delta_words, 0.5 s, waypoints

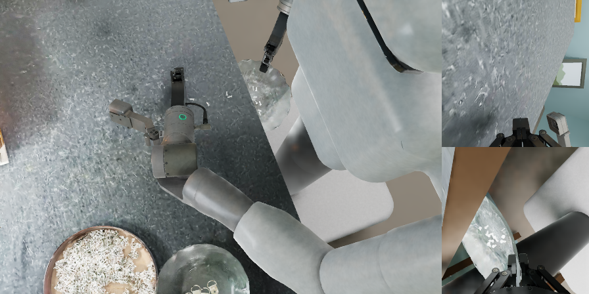R 100 997 405, -32 66 -68, 27 75 60, 4. L -88 914 364, -5 51 86, -3 -86 51, 0. Camera 942, 0 98 21, 100 0 0

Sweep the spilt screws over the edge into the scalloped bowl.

R right 5 up 1 near 1 tipaway 0 close 4 L right 3 down 17 near 1 tipaway 0
